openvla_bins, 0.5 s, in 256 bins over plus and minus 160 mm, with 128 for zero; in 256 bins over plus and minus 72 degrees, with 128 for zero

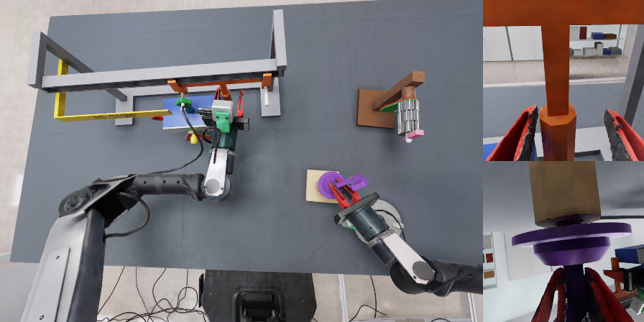R 240 60 569, -42 -70 58, -89 44 -11, 13. L -27 -163 555, 12 -97 20, 99 11 -6, 50. Camera 717, -7 -15 -99

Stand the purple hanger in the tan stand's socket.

128 128 127 128 128 128 0 128 128 128 128 128 128 131
